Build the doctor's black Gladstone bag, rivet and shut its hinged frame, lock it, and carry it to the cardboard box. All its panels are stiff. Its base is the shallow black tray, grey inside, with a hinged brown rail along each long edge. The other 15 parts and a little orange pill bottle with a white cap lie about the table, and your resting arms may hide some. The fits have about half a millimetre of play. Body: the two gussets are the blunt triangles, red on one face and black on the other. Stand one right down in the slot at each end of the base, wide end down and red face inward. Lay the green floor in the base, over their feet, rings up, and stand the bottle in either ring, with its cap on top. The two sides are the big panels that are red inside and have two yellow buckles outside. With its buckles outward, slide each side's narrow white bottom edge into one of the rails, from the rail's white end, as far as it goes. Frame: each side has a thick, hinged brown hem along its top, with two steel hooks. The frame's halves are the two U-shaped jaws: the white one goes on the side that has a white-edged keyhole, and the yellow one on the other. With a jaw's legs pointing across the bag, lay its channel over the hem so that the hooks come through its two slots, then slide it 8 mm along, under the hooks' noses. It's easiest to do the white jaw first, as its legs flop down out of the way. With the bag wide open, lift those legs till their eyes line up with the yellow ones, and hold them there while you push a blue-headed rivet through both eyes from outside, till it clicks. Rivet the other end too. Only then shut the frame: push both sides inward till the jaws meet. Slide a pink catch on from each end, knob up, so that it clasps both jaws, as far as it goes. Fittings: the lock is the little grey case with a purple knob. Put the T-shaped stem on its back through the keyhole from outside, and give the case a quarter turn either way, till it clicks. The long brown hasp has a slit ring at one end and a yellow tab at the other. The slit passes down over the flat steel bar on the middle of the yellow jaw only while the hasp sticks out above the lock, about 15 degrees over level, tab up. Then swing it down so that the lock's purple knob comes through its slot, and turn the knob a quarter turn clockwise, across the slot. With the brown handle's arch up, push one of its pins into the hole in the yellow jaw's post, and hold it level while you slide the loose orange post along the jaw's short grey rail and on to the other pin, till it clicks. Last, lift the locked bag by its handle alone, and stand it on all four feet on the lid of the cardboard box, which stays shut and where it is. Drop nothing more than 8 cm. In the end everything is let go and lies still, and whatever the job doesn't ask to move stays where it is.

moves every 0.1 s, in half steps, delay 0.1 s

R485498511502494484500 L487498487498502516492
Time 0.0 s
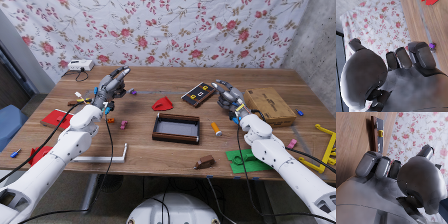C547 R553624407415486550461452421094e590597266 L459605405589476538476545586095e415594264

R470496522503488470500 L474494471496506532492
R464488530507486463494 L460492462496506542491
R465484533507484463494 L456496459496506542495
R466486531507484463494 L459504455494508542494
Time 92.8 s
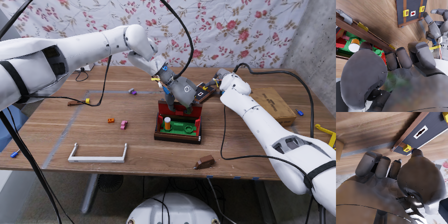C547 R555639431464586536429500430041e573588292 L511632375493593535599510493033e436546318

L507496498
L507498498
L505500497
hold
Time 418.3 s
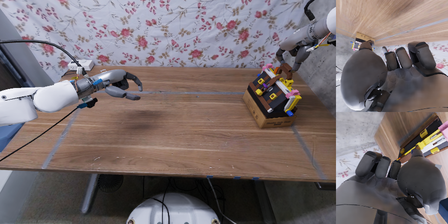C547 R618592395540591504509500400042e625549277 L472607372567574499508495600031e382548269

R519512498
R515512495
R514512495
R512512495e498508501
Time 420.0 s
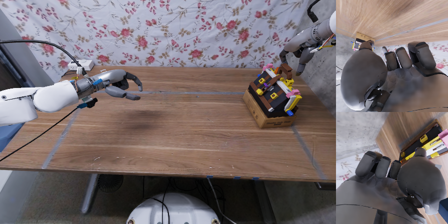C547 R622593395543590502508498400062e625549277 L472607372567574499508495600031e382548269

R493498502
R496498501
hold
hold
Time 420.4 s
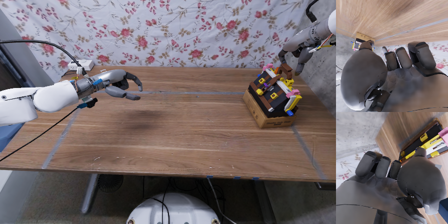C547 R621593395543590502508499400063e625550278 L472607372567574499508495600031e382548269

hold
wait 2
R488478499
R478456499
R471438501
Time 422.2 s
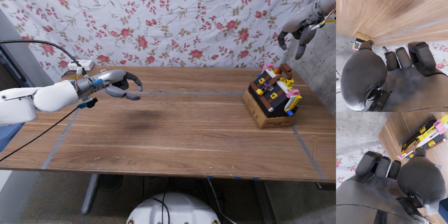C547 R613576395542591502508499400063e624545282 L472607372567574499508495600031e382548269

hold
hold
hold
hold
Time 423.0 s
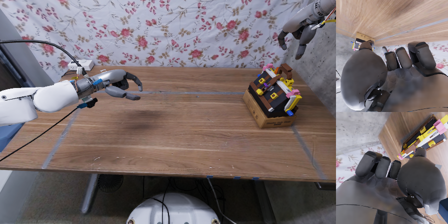C547 R613576395543590502508499400063e624545282 L472607372567574499508495600031e382548269

done
